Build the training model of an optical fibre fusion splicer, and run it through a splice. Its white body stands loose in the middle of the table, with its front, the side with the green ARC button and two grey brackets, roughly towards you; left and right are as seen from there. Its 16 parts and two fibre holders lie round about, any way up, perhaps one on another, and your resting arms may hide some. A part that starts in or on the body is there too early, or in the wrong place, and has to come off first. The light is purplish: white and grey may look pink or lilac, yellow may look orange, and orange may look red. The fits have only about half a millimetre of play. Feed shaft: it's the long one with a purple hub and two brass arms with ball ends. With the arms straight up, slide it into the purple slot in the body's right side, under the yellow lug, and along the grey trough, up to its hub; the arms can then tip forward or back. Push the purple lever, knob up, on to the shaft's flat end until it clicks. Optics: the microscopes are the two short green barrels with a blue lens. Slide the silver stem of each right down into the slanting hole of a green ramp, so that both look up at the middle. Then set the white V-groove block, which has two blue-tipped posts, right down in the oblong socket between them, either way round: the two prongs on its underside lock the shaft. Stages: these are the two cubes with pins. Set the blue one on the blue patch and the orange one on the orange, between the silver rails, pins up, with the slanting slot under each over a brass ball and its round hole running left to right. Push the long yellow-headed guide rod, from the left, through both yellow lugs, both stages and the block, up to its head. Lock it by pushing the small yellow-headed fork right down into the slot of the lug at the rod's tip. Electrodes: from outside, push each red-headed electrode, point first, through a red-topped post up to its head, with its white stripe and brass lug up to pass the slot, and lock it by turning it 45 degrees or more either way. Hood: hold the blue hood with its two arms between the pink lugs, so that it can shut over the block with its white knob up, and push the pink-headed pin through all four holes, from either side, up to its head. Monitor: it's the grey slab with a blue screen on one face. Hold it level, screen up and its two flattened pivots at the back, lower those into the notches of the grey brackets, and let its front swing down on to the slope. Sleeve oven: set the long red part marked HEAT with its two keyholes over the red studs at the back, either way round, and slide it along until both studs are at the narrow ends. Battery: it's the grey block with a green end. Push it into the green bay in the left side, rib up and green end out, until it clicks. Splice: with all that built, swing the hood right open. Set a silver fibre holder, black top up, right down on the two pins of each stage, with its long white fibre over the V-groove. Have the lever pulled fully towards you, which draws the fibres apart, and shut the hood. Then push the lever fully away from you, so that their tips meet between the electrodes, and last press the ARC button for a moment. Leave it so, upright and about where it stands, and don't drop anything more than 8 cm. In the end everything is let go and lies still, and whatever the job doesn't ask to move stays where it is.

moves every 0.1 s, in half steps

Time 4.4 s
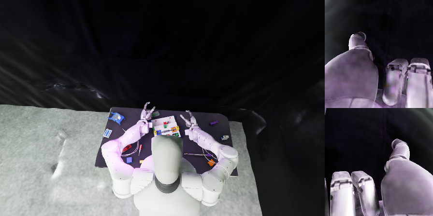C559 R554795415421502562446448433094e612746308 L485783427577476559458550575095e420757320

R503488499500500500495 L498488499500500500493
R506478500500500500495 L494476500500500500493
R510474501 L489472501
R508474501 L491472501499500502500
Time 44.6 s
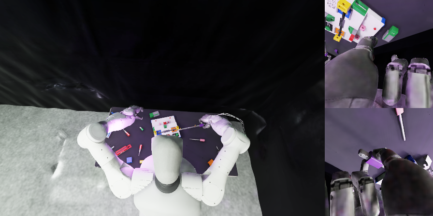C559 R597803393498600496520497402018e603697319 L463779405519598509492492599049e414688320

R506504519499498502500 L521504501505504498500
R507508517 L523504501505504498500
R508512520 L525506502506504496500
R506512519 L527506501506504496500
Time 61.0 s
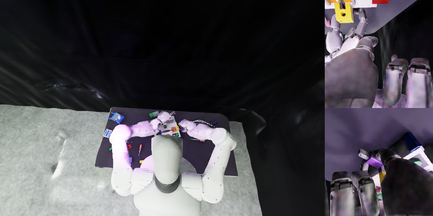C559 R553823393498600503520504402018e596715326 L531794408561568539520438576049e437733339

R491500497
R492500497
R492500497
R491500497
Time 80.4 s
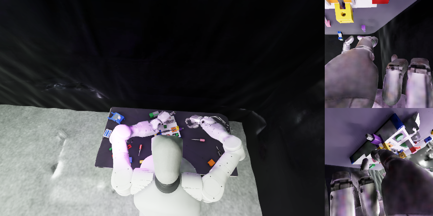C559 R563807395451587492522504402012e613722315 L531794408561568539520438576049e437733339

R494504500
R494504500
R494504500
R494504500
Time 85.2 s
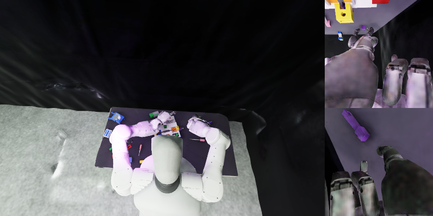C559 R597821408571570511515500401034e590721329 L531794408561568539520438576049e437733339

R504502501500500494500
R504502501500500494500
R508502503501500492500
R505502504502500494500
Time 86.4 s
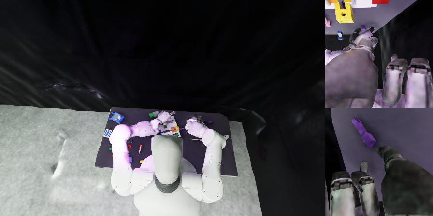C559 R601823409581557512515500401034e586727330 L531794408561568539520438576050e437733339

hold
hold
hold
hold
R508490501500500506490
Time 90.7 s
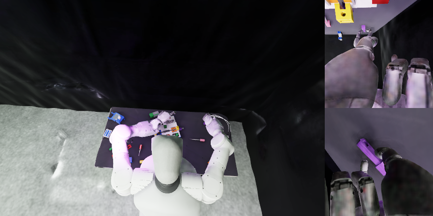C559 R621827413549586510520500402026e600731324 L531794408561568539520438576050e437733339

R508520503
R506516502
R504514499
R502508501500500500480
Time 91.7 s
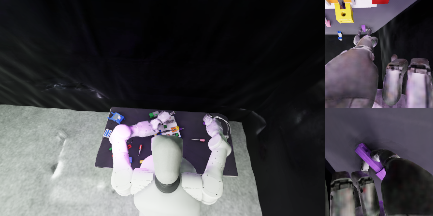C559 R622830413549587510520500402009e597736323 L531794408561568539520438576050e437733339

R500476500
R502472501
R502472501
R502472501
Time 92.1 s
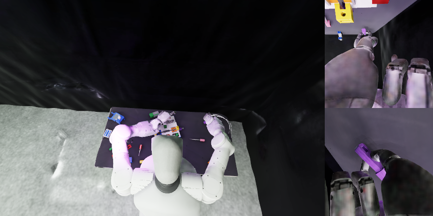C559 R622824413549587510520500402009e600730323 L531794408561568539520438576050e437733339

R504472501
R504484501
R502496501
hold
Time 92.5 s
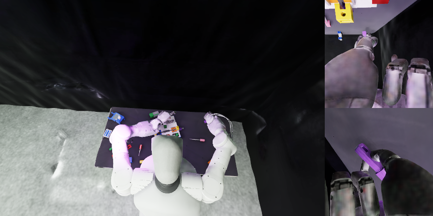C559 R622821413549587510520500402009e601727323 L531794408561568539520438576050e437733339

hold
L496494492489494490486
L494490487477486480486
L491492489474484478500
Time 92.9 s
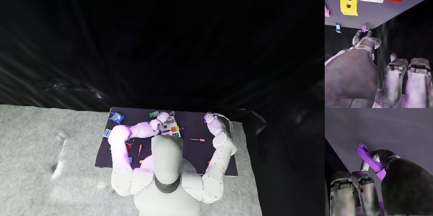C559 R622822413549586510520500402009e601727323 L531793406566566536509446584036e435734338

L492492487474486478500
L490492486474486478500
L490492486473484480500
L489490488473484480500
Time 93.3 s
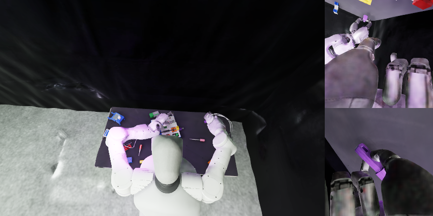C559 R623822413549586510520500402009e601727323 L529791403573562531491464593036e430736336

L492490487474484478500e474522483
L492492487474484478500e476522483
L490494486471484480500
L489492488473484480500
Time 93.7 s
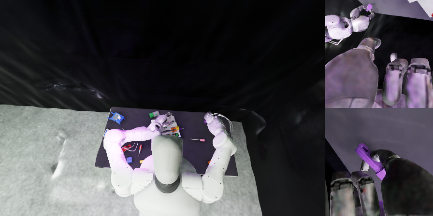C559 R623822413549586510520500402009e601727323 L528789401578556528477484596036e425739333

L489492488474486478500
L491492489474486478500
L492492487473484480500
L490492486473484480500
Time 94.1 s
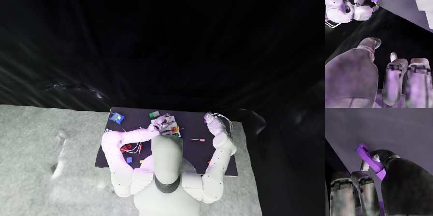C559 R623822413549586510520500402009e601727323 L526787397584548526465512593036e422742330

L490494486474484478500
L490494486474484478500
L490494486474484478500
L489494488473484480500
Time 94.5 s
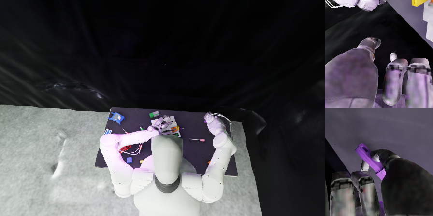C559 R623822413549586510520500402009e601727323 L524785395588540527458534584036e419744327

L492494487471486480500e489498494
L492492487472486478500e489498494
L490492486475484479500
L490494486473484480500
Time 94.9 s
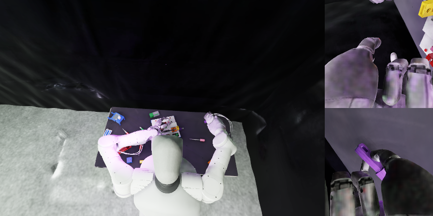C559 R623822413549586510520500402009e601727323 L522783391590530531457560567036e416746325

L490494486473486480500
L490494486474486478500
L491496484472484478500
L491496484474484478500e490500492
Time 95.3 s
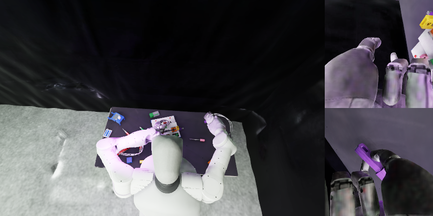C559 R623822413549586510520500402009e601727323 L520782388591522535462579548036e414749321

L490496486473486480500e488496492
L489492488473486480500
L489494483474486478500
L489496483474486478500
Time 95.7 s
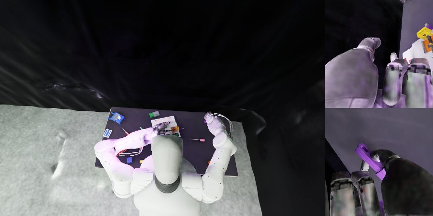C559 R623822413549586510520500402009e601727323 L518781385590515541473593526036e412751318

L491496484474484478500
L491496484474484478500e490508486
L489498483472486478500e490504486
L488494485473486480500
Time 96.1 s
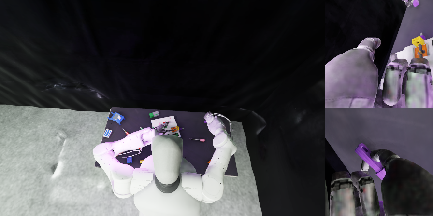C559 R623822413549586510520500402009e601727323 L516780381587510548486599506036e410753315

L489496483473486480500
R489496496499498502500 L492496491484490486500e491500490
R478492490499494504500 L496500494492496493500
R478490490499494504500 L496498494492496493500
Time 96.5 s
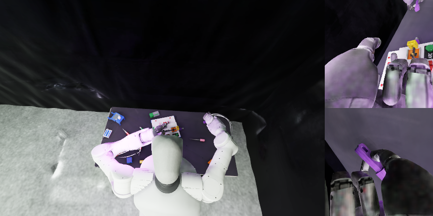C559 R619821412548587511523499403009e603724323 L514779379584507553497600491036e408753313

R479490493497496503500 L498498495492496493500
R477490492497496503500 L497500497493496496500
R476490490498496506500 L495500496493496496500
R480490491499496504500 L495498496494496494500
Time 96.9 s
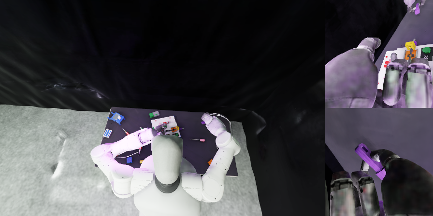C559 R614819409544589510526498404009e604721322 L514779378583507555502599485036e408753312

R485492495499496502500 L497500497495498496500e492486504
R483492494499496504500 L499500496495498496500e493480508
R479490493499496504500 L497496497494496494500
R475490492497496503500 L498498495492496493500
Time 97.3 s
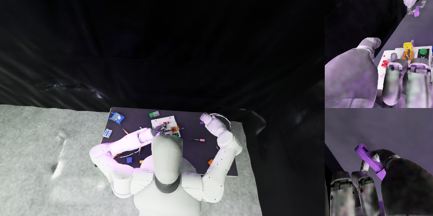C559 R609818408542590510529497404009e605718321 L513779377582506557507598480036e406751312

R478492490497496503500 L497498497493496496500
R478492490499494504500 L497500497493496496500e492480506
R477490492499494504500 L498500495492496493500e489474507
R475490492498496506500 L494494498494496494500
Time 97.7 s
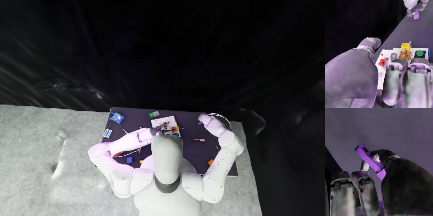C559 R604816406539591511533497406009e606715321 L513779376581506559512596474036e405749313

R482492492 L497498497495498496500
R483492494497496503500 L497500497495498496500
R479492493497494503500 L498498495494496494500e492482504
R475490492499494504500 L498498495494496494500e492476506
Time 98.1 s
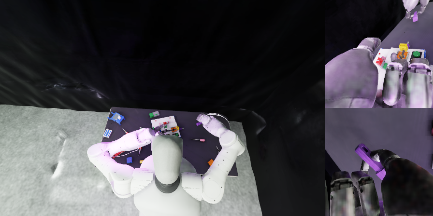C559 R600815404537592510536496407009e607713320 L512779374580506560516594470036e404747312

R475490492499496504500 L494496498494496494500
R475490492499496504500 L495498496494496494500
R476490490499496504500 L497498497493496496500
R478490490498496506500 L498498495491498495500e494482504
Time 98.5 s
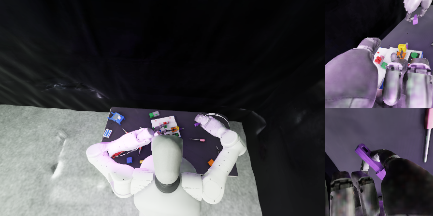C559 R595813402534594510539495408009e607711319 L511778374578505562521592466036e403746312

R483492494 L497500497495498496500e494476506
R481494494497496503500 L496498499498496495500
R477492492497494503500 L498498495494496494500
R475490492499494504500 L495498496491496495500
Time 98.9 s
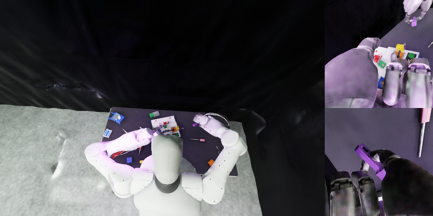C559 R590811400531595509543495410009e608709319 L511778373577505564526589462036e402743312

R475490492499496504500 L497498497494498494500
R475490492497496503500 L498500495494498494500e493482502
R475490492496496505500 L496500494491496495500e493480502
R475492492498494506500 L494496498494496494500
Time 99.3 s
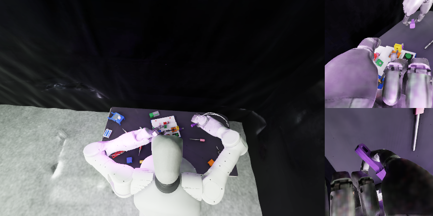C559 R584809398528596508546494411009e608707319 L510778371576505565531585457036e401741312

R482494492 L497498497496498494500
R482492492499496504500 L499498496493498496500
R479490493497496503500 L498498495493496496500
R475490492497496503500 L496500494494496494500
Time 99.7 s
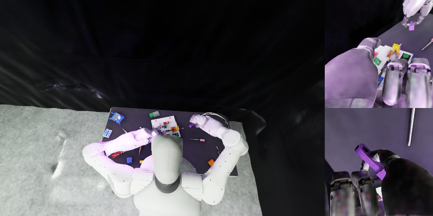C559 R581808396526596508549494413009e608706318 L510778371575506566534582455036e400741311

R473490491498494506500 L498500495492496493500e494486500
R475492492498494506500 L498498495492498493500e496484501
R475492492499496504500 L495496496494498494500
R473490491497496503500 L496500494493496496500
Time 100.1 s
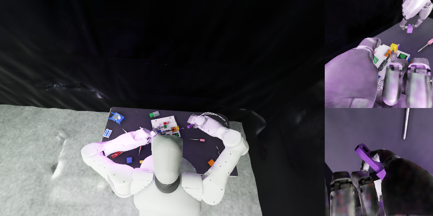C559 R574806394522597507553494415009e608705318 L509777369573506568540577450036e399739310

R481492494 L498500495495498496500
R482492492499496504500 L499498497496498494500
R477492492498494506500 L497498497492496493500
R475490492498494506500 L496500494491496495500
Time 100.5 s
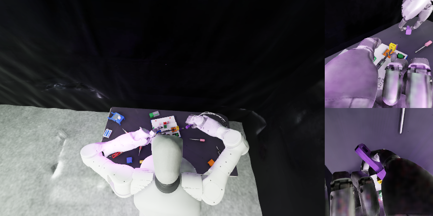C559 R571805392520598506555494417009e608704318 L509777368572506569544573448036e398739309

R473490491499496504500 L498500495493498496500
R473490491497496503500 L498500495494498494500
R475492492496496505500 L496498494492496493500
R476492490498494506500 L496498494492496493500
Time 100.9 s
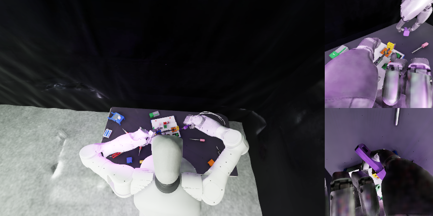C559 R565803390516599505558495419009e607703318 L508777367571507570549567444036e397739308

R482492492 L497500497495498496500
R481492494499496504500 L498500495493498496500
R477492492497496503500 L498500493492498493500
R473490491497496503500 L498500495494498494500
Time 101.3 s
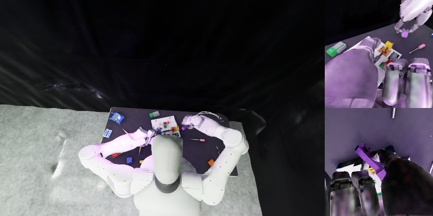C559 R560801388514599504561495421009e607702318 L507777366570508571552562442036e396738306

R473490491499494504500 L498498495494498494500
R476490490498494506500 L496498494492498493500
R473490491496494505500 L496500494492498493500
R473490491497496503500 L498500495492496493500
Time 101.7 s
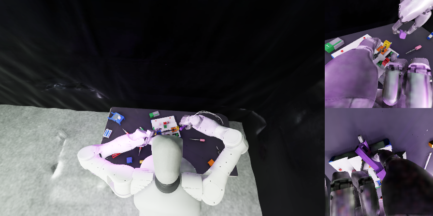C559 R554799386510599502565495424009e606701318 L507777365569508572556556439036e395738305

R481494494499496504500 L498498495493498496500
R481494494 L498500495495498496500
R476492490499496504500 L498500495494498494500
R475490492496494505500 L496500494492498493500
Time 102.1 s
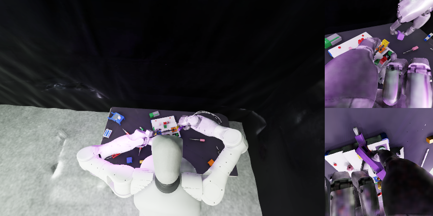C559 R550798384508600502567496426009e605701319 L506777363568509573559551438036e395738304

R475490492496494505500 L496500494491498495500
R473490491499496504500 L498498495493498496500
R474490489499496504500 L498498495494498494500
R475490492496494505500 L496500492492498493500
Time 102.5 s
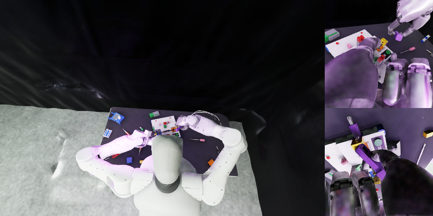C559 R545796382505600500569497428009e605700319 L506777362568510573562545436036e394737303

R481494494497496503500 L498500495493498496500
R479494493499496504500 L497500497494498494500
R476492490499496504500 L496500494494498494500
R474490489499496504500 L496500494493498496500
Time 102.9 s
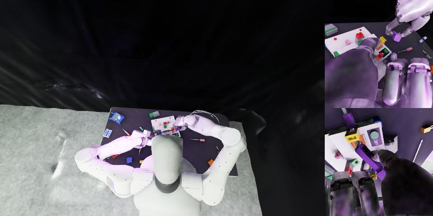C559 R540794380503600499572497431009e603700320 L505777361567511573565538435036e393737301

R475490492498494506500 L498500493492498493500
R475492492496494505500 L498500495492498493500
R475492492497496503500 L496500494492498493500
R476490490497496503500 L496500494492498493500
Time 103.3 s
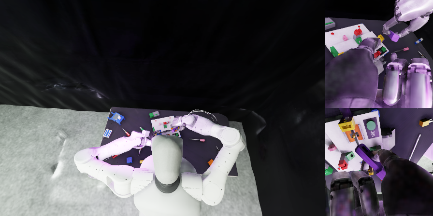C559 R535793379500600497574498433009e602700320 L504777360567512574568532434036e392736300

R480492491 L498500495495498496500
R479492493499496504500 L498500495495498496500
R475492492498494506500 L496500494492498493500
R474492489496494505500 L496500494492498493500
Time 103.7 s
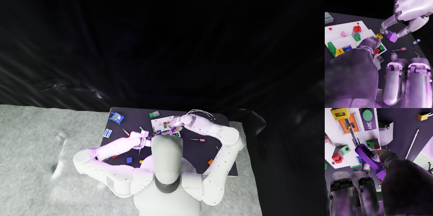C559 R530791376497600495577499436009e601699321 L504777358566513574570525433036e392736299

R476492490497496503500 L496500494492498493500
R476490490499496504500 L496500494492498493500
R474490489498494506500 L496500494493498496500
R475492492498494506500 L498500493493498496500
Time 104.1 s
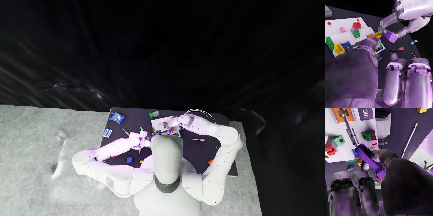C559 R525789374495600493579500439009e600699322 L503777357566515574572518433036e391735297

R481494494 L498500495494498494500
R481492494497496501500e488492504 L497500497494498494500
R481492494497496503500 L497500497495500496500
R483494494 L498500495495500496500
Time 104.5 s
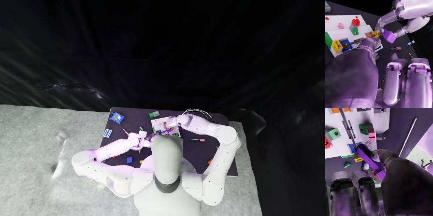C559 R521788373493599492581501441009e598699323 L502777356566515574573513433036e391735297

R485494495499498502500 L498500495495498496500
R487494495499496504500 L499500497495498496500
R489496494 L499500497
R489496494 L499500497497500497500
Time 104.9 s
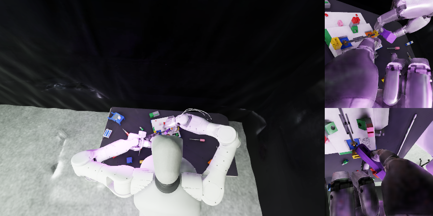C559 R518787371491599491582502442009e597699323 L502777355565516574574508433036e390735296

R489496496499498502500 L499500497
R491496497 L499502497496500499500
R491496497 L499500497
R492496497497498501500 L499500497499498497500
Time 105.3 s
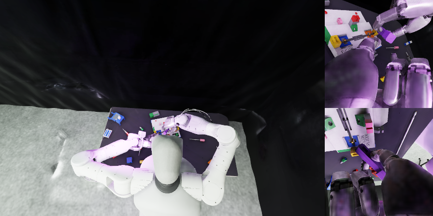C559 R516786371491599490582502443009e596699324 L502777355565517574574506433036e390735296

R492496497
R492498497 L499500497496500499500
R492498497499498502500
R492498497 L498500499499500497500
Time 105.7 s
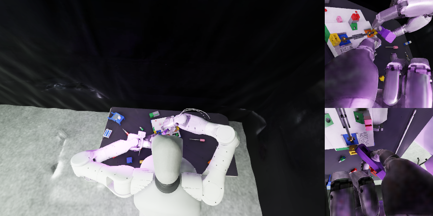C559 R515786370490599489583502444009e596699324 L502777354565517574574504433036e390734295

R492496497
R492496497499498502500 L498500499498500499500
R492496497 L499500497496498499500
R492496497
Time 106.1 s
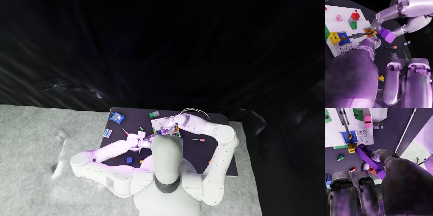C559 R514786370490599489584503445009e595699324 L501777354565518574575502434036e390734295

R492498497499498502500 L499500497499500497500
R496498499
hold
hold
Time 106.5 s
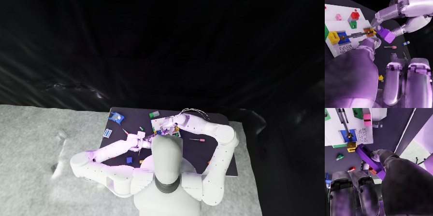C559 R513785369489599489584503446009e595699324 L501777354565517574575500434036e390734295

hold
L506504508
L511506512
L513504511503500499500
L511504512
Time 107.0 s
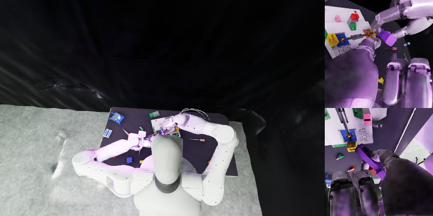C559 R513785369489599489584503446009e595699324 L503778356565516574575501434036e391736297

L511504510
L510502508501500498500
L506502506
L506502506
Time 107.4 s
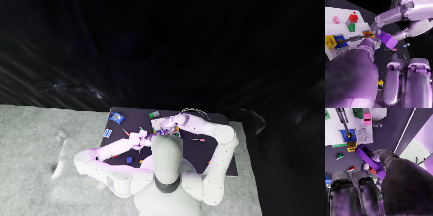C559 R513785369489599489584503446009e595699324 L505778358565515574575500434036e392738299

L508500507
L506500506
L506502506
L506502506
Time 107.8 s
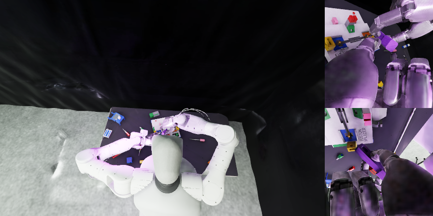C559 R513785369489599489584503446009e595699324 L506779359565515574575500434036e393739300

L506500506
L506500506
L507500504
L505500504
